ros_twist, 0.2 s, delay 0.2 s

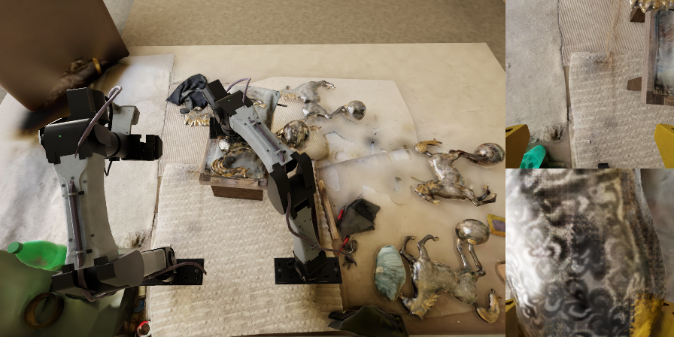R 419 21 317, 38 4 -93, 4 -100 -3, 85. L 275 259 453, 48 -1 -88, -2 -100 0, 94. Camera -92 -49 1026, 47 0 -88, -1 -100 -1

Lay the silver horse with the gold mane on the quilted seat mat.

right_twist: {linear: {x: 0.006, y: 0.003, z: 0.032}, angular: {x: 0.03, y: -0.07, z: 0.00}}
right_gripper: {position: 0.044}
left_twist: {linear: {x: 0.000, y: 0.000, z: 0.000}, angular: {x: 0.00, y: 0.00, z: 0.00}}
left_gripper: {position: 0.094}
